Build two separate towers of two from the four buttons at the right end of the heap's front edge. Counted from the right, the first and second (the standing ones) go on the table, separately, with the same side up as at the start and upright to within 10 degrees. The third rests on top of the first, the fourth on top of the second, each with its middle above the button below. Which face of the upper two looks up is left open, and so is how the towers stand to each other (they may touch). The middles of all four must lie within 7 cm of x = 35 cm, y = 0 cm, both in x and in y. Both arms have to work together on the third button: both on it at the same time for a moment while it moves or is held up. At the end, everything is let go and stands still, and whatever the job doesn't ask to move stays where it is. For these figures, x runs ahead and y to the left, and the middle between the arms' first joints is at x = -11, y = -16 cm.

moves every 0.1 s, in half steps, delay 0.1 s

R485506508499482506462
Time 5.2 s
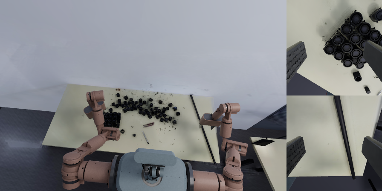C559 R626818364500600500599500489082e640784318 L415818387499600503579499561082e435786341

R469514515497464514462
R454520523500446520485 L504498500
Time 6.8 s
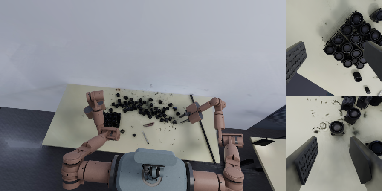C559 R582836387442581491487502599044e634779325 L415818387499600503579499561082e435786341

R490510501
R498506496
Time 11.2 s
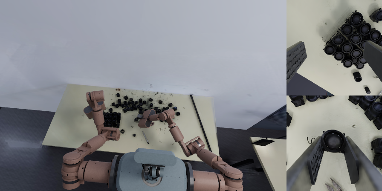C559 R489837387444579525541500591028e578790314 L415818387499600503579499561082e435786341

R452538499502502500490
R474522499
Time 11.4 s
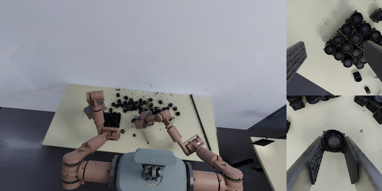C559 R483841387444579526543500591028e577789314 L415818387499600503579499561082e435786341

R490504497
hold
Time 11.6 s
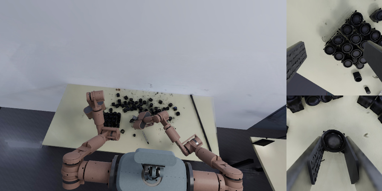C559 R481842387444579527543499590028e575788314 L415818387499600503579499561082e435786341

hold
R500512498
R500524498
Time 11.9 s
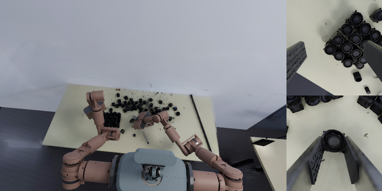C559 R481843387444578527543499590028e575788314 L415818387499600503579499561082e435786341

R500522500
R500518500e515494515
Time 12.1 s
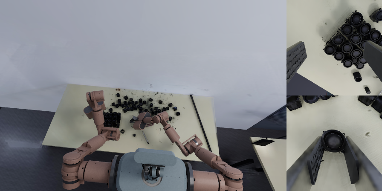C559 R481845387445579527543499590028e575788314 L415818387499600503579499561082e435786341

R500514500e518492518
R502508502
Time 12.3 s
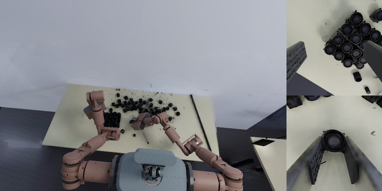C559 R480847386444579527543500590028e576788314 L415818387499600503579499561082e435786341

R502504500500500500517
R500504500500500500517
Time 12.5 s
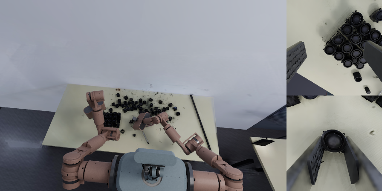C559 R480847387444579527543499590036e577788315 L415818387499600503579499561082e435786341

R500504500500500500507
Re507494509
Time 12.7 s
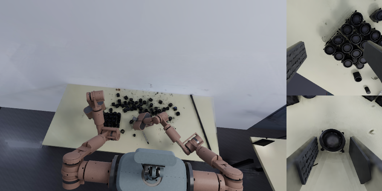C559 R481848387444579527543499590043e577788315 L415818387499600503579499561082e435786341

Re507494511
hold
